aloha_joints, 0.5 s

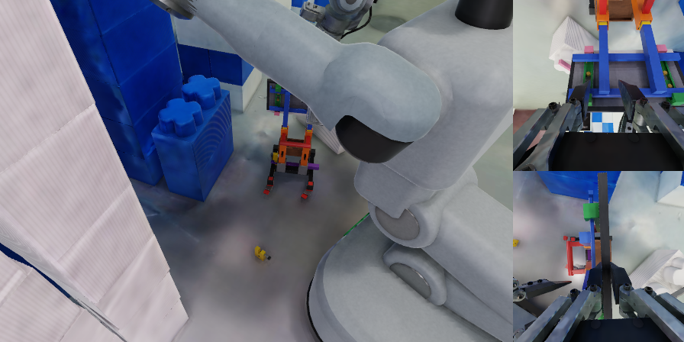R joints 80 69 -127 123 139 -21 14, 419 -125 423, 28 10 -95, 63 -77 11, 11. L joints -48 -73 104 -131 61 11 43, 348 -108 401, 45 -55 -70, 77 63 0, 37. Camera -143 566 1000, 50 -44 -75, -66 -75 0
[-0.843, -1.272, 1.810, -2.291, 1.067, 0.186, 0.751, 0.37, 1.404, 1.213, -2.208, 2.141, 2.421, -0.375, 0.245, 0.11]

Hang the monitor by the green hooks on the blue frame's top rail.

[-0.843, -1.272, 1.810, -2.291, 1.067, 0.186, 0.751, 0.38, 1.386, 1.174, -2.265, 2.073, 2.365, -0.402, 0.078, 0.00]
